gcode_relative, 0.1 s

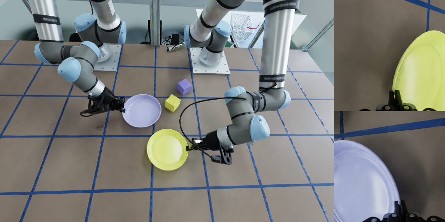R 432 -155 54, 0 42 -91, 1 -91 -42, 5. L 627 164 61, -1 -62 -78, 0 -78 62, 4. Camera 814 22 708, -50 6 -86, 2 100 6

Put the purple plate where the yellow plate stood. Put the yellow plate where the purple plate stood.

T1 G91 G1 X0.4 Y0.2 Z-0.1 A0.0 B0.0 C0.0 S0.0
T2 G91 G1 X0.0 Y0.0 Z0.0 A0.0 B0.0 C0.0 S0.0
